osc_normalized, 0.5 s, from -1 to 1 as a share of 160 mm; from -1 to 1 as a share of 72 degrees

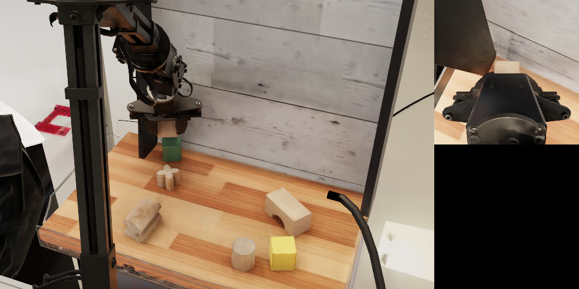R 373 125 71, 44 19 -88, 41 -91 1, 29. Camera -234 -191 541, 75 29 -60, 37 -93 0

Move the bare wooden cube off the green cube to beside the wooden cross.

[-0.312, -0.465, -0.170, -0.008, 0.012, 0.258, 0.38]
